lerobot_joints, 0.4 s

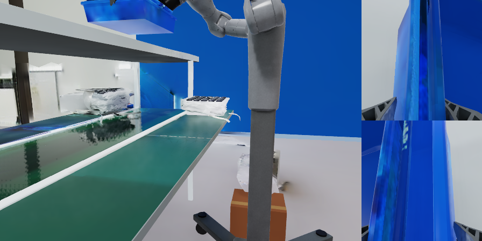R joints 14 -58 21 -96 167 15 -76, 500 32 515, 59 42 -69, 5 -87 -49, 53. L joints 107 77 -53 -81 -163 44 -57, 487 365 516, 63 -37 -68, 4 -86 50, 32. Camera -31 1240 269, 31 -94 -17, -95 -31 -1
{"right_j1.pos": 13.6, "right_j2.pos": -58.4, "right_j3.pos": 20.9, "right_j4.pos": -95.8, "right_j5.pos": 166.9, "right_j6.pos": 15.4, "right_j7.pos": -76.0, "right_grip.pos": 64, "left_j1.pos": 106.9, "left_j2.pos": 77.3, "left_j3.pos": -52.8, "left_j4.pos": -81.0, "left_j5.pos": -162.8, "left_j6.pos": 43.7, "left_j7.pos": -56.8, "left_grip.pos": 39}

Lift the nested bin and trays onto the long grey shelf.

{"right_j1.pos": 12.6, "right_j2.pos": -58.5, "right_j3.pos": 20.3, "right_j4.pos": -83.5, "right_j5.pos": 164.3, "right_j6.pos": 26.2, "right_j7.pos": -71.3, "right_grip.pos": 16, "left_j1.pos": 114.5, "left_j2.pos": 78.7, "left_j3.pos": -60.1, "left_j4.pos": -72.3, "left_j5.pos": -172.1, "left_j6.pos": 47.6, "left_j7.pos": -48.9, "left_grip.pos": 0}
